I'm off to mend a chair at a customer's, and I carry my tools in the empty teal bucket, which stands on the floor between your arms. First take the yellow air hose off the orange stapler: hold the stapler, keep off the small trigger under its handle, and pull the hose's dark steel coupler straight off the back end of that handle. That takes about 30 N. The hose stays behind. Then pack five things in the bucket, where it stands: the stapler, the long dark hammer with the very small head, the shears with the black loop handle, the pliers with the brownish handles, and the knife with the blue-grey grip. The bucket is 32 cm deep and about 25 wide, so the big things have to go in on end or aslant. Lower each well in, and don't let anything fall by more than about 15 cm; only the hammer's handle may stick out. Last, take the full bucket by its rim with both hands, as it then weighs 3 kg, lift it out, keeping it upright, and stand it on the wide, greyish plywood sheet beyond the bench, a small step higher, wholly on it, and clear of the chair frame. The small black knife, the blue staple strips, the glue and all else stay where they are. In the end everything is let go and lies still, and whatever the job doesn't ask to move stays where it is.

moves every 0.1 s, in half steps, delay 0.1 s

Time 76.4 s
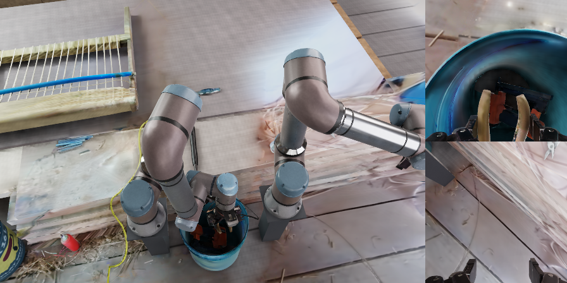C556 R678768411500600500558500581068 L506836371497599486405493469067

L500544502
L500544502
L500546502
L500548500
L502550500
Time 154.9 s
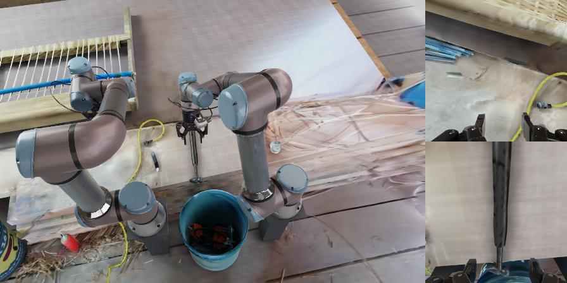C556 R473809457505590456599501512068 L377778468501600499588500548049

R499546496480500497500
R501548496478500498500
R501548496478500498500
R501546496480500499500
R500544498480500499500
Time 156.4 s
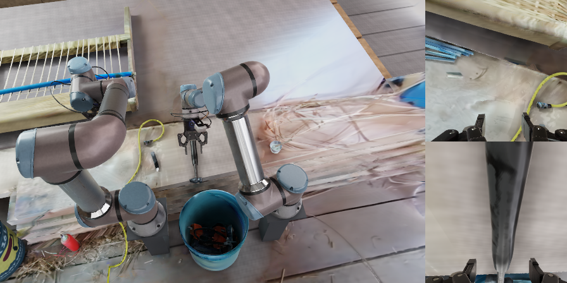C556 R473830455507573432599501511068 L377778468501600499588500548049

R500532500
R500528500
R500518500500500500460
R500512500500500500460
R500506500500500500460
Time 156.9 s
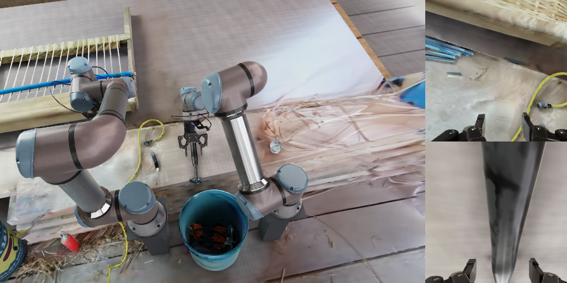C556 R473834455507573432599501511068 L377778468501600499588500548049

hold
R500502500500500500460
R500502500500498500460
R500500500500498500470
R500500500500498500469
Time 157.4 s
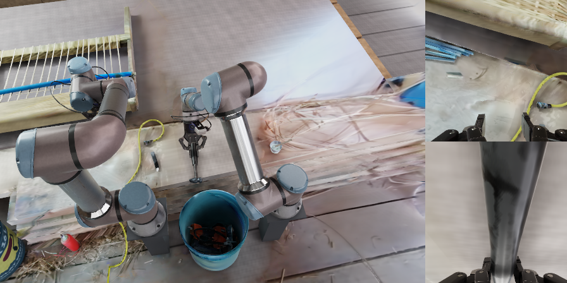C556 R473835455507573432599501511031 L377778468501600499588500548049

R500500500500500500469
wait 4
R500488500
R500476500
R500464500
R500454500
R500450500
R500448500
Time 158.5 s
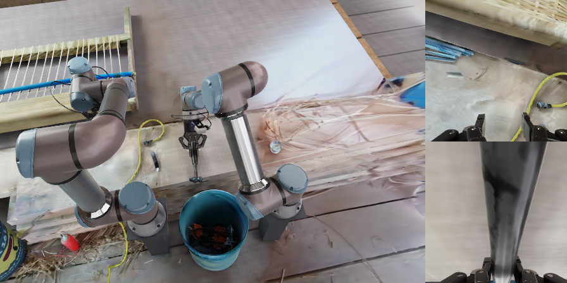C556 R473831455507572431599501512031 L377778468501600499588500548049

R500446502
R500446502
R500458502
R500470502
R500480502
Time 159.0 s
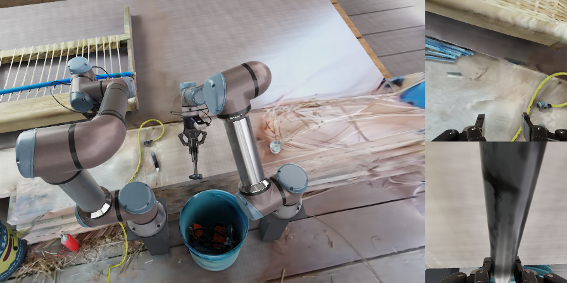C556 R473825455507572431599501512031 L377778468501600499588500548049

R500488502
R500492502
hold
hold
hold
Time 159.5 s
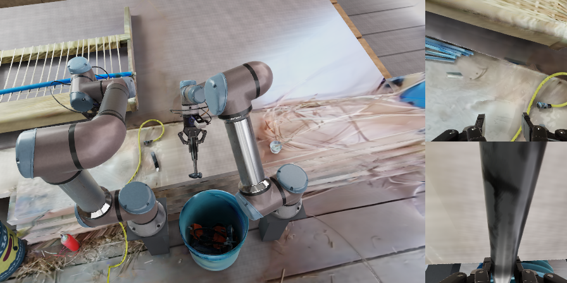C556 R473822455507573432599501511031 L377778468501600499588500548049

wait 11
R499496496501496502490
R496486483502490507490
R493470463507478514490
R489448437510464523490
R488430412514450533490
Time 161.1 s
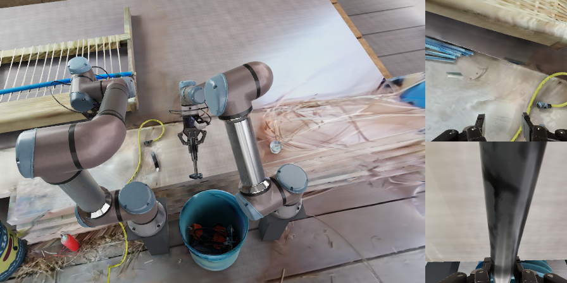C556 R473821453508573433599503515031 L377778468501600499588500548049

R491416384518436542490
R497406361522424549490
R505400338523412555490
R517402321526402560490
R531406308525392562490
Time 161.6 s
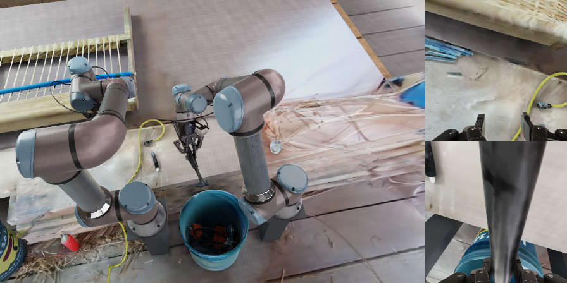C556 R472809436512582443585521548031 L377778468501600499588500548049

R545416301527386565490
R560428301527380563490
R573444304525378562490
R583460313526380558490
R588474327525382556490
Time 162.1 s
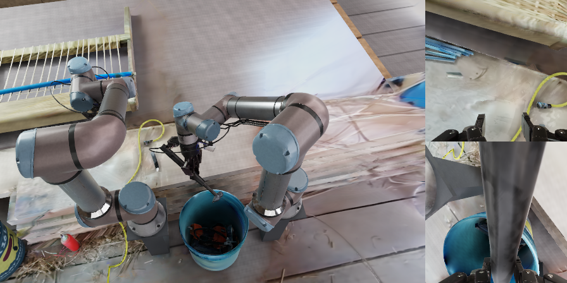C556 R480796403510593464527532591031 L377778468501600499588500548049

R590488343524388552490
R587500363523396547490
R582508383521406540490
R572512405518420534490
R558514426516436527490
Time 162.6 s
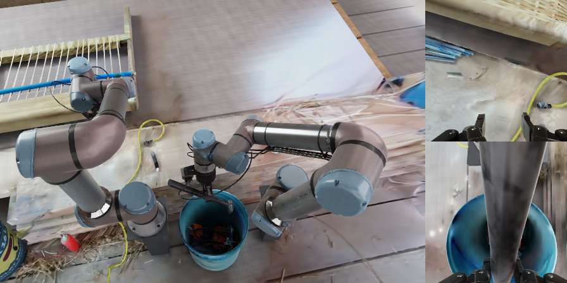C556 R492794383503598478473522594031 L377778468501600499588500548049

R543512447511452519490
R527508468507470512490
R515504481504482507490
R508502492503490505490
R503500497
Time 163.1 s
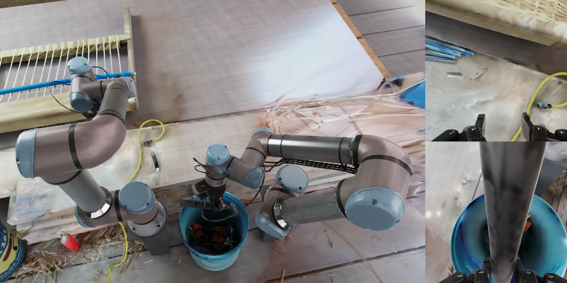C556 R498796375498599483450513586031 L377778468501600499588500548049

hold
hold
hold
hold
hold
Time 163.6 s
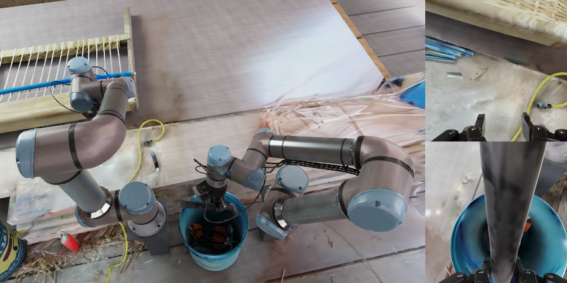C556 R498796375497599484449512585031 L377778468501600499588500548049

hold
R500512500
R500524500
R500536500
R502544499
R502548499
R502550499
R500550500
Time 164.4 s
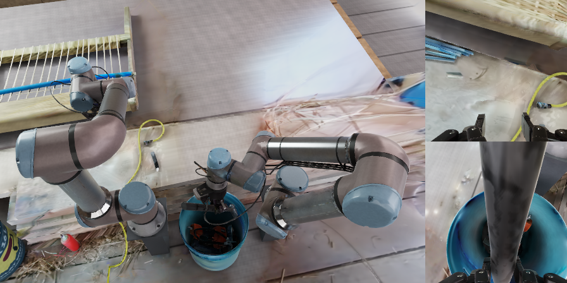C556 R498801375497599484449512585031 L377778468501600499588500548049

R500546500
R500546500
R500546500
R500548500
R502548500
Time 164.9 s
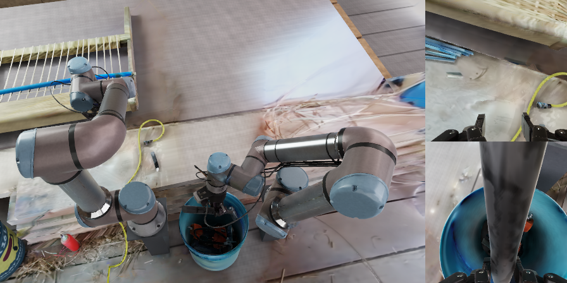C556 R498809375497599484449512585031 L377778468501600499588500548049

R502550500
R502550499
R500550500
R500546500
R500546500
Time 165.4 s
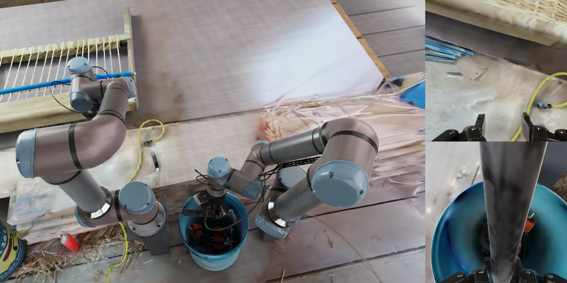C556 R498816375497599484448512585031 L377778468501600499588500548049

R500546500
R502548500
R502548499
R502550499
R502550500
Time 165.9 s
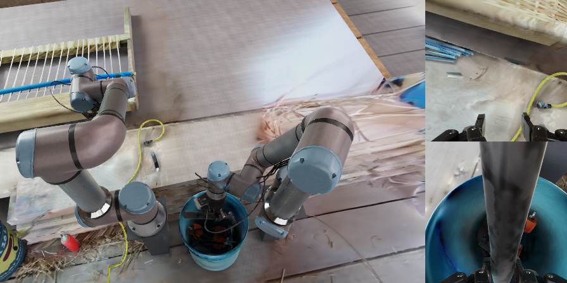C556 R498823375497599484448512585031 L377778468501600499588500548049

R500550500
R500546500
R500546500
R500546500
R502548500
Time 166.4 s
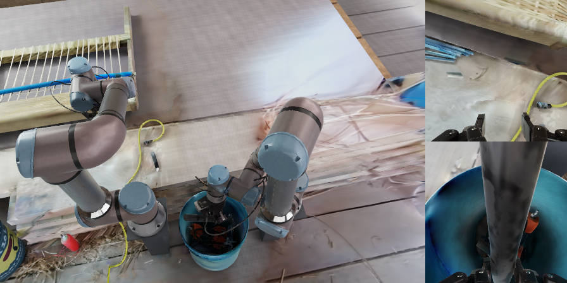C556 R498830375497599484448512585031 L377778468501600499588500548049

R502548499
R502550499
R502550500
R500550500
R500546500
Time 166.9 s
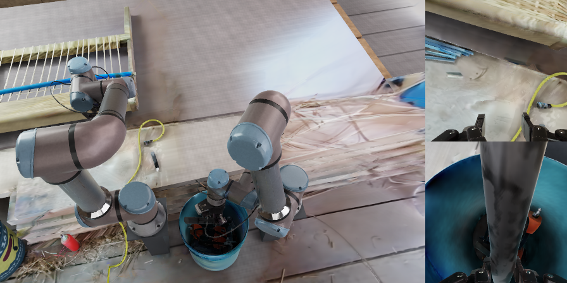C556 R498837375497599484448512585031 L377778468501600499588500548049

R500546500
R502546500
R500548500
R500548500
R500550500
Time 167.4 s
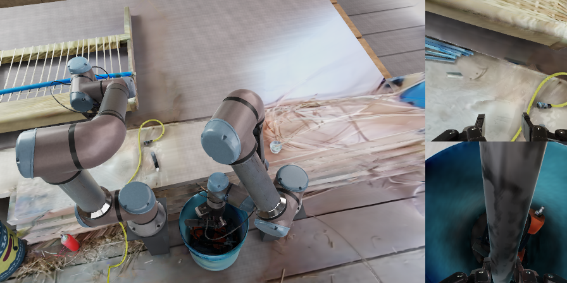C556 R498844375497599484448512585031 L377778468501600499588500548049

R500550500
R500550500
R500546500
R500544500
R500540500
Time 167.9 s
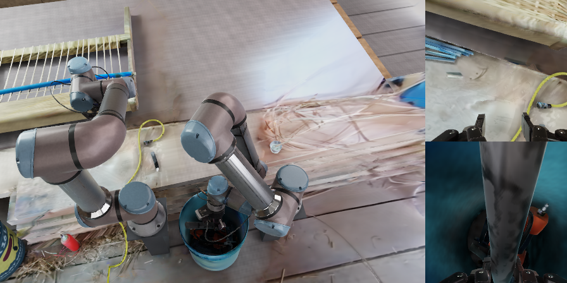C556 R498851375497599484448512585031 L377778468501600499588500548049

R500538500
R500534500
R500532500
R500528500
R500526500
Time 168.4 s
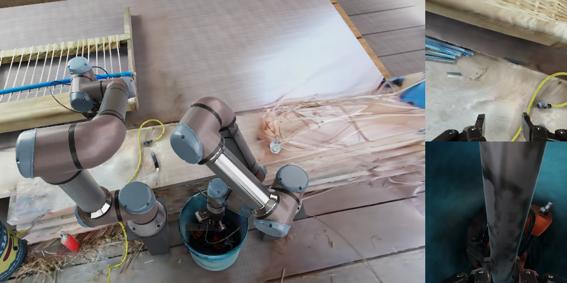C556 R498856375497599484448512585031 L377778468501600499588500548049

R502524500
R502522500
R500520500
R500518500
R500516500
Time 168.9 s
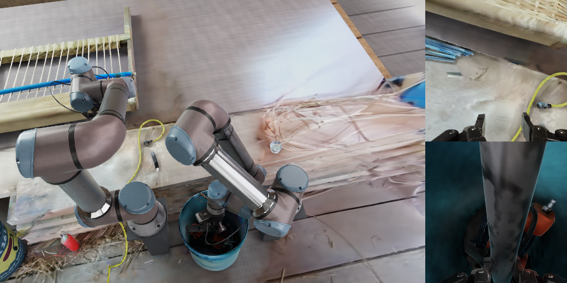C556 R498860375497599484448512585031 L377778468501600499588500548049

R500514500
R500512500
R500512500
R500510500
R500510500
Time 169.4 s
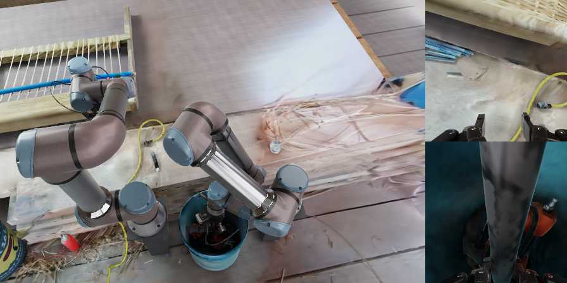C556 R498861375497599484448512585031 L377778468501600499588500548049

R500510500
R500510500
R500510500
R500510500
R500510500
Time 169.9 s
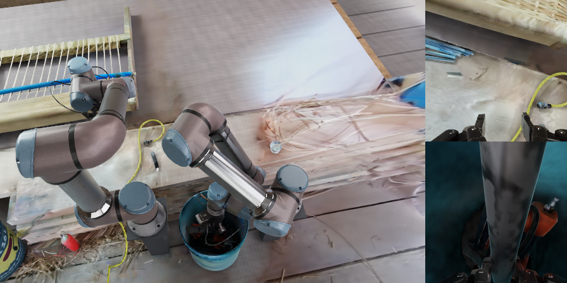C556 R498863375497599484448512585031 L377778468501600499588500548049

R500510500
R500510500
R500508500
R500506500
R500504500
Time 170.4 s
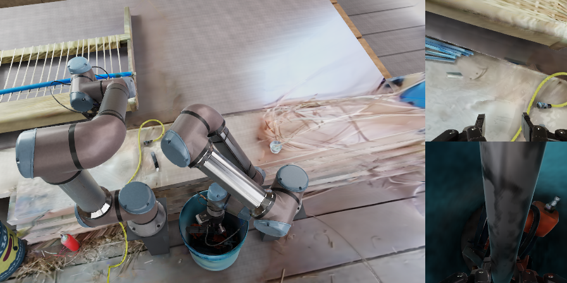C556 R498864375497599484448512585031 L377778468501600499588500548049

hold
hold
R500502500500500500524
R500500500500500500524
R500500500500500500524
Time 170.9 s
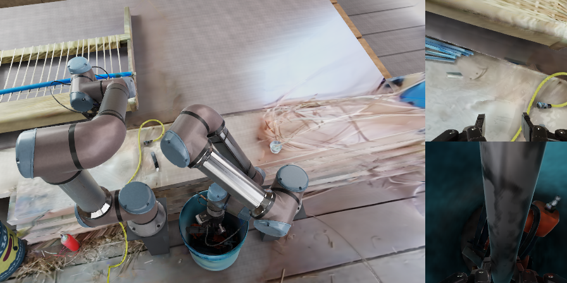C556 R498864375497599484449512585031 L377778468501600499588500548049

R500500500500500500524
R500500500500500500524
R500500500500500500509
hold
hold
